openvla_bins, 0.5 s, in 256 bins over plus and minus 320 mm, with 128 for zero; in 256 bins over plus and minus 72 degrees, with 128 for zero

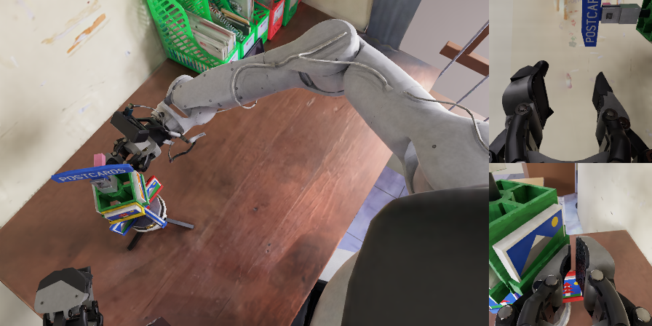R -279 25 666, -67 69 -27, -74 -62 25, 4. L -229 153 437, -18 -94 28, -3 29 96, 42. Camera 903, 0 -36 -93

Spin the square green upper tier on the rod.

130 125 129 128 128 128 8 128 128 128 128 128 128 88
